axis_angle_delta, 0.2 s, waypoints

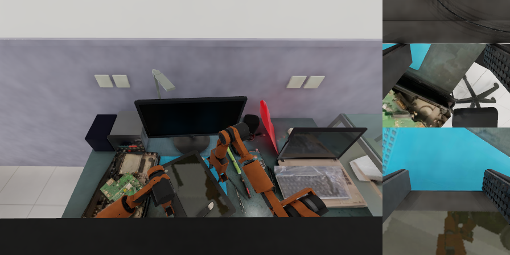R 408 -120 70, 2 -2 -100, -88 -48 -1, 71. L 269 118 65, -2 3 -100, -88 -48 0, 71. Base. Camera 58 2 864, 64 0 -77, 0 -100 0

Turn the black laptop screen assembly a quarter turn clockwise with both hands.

right position: -1.2 -0.4 0.0; rotation: 0.02 -0.07 -1.00 4.1; gripper: 7.3
left position: 0.6 0.5 0.0; rotation: 0.04 -0.07 -1.00 4.1; gripper: 7.2
base: 0.0 0.0 0.0
